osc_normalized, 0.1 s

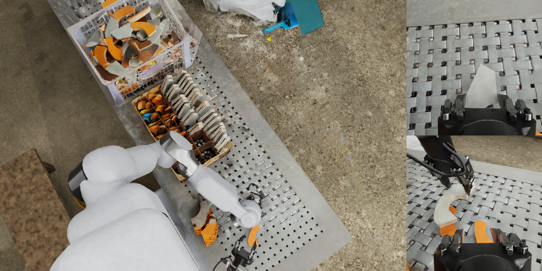R 293 -179 65, 70 33 -63, 42 -91 -1, 48. L 399 -84 51, 32 -2 -95, -6 -100 1, 56. Camera 155 -23 1482, 14 23 -96, 84 -54 0

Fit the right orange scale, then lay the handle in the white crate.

[-0.007, -0.070, -0.023, -0.017, 0.006, 0.055, -0.12, 0.000, 0.000, 0.000, 0.000, 0.000, 0.000, 0.66]
